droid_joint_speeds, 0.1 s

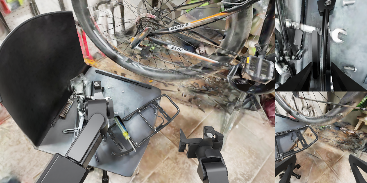R joints 4 5 -2 -104 -4 1 32, 444 -227 91, 93 1 -37, 1 -100 2, 99. L joints 38 -5 -38 62 24 32 -68, 573 114 31, 41 3 -91, 4 -100 -1, 35. Camera 156 42 826, 53 -9 -84, -8 -100 5

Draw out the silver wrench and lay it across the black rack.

[0.00, 0.00, 0.00, 0.00, 0.00, 0.00, 0.00, 0.01, 0.00, 0.00, 0.00, 0.00, 0.00, 0.00, 0.00, 0.65]
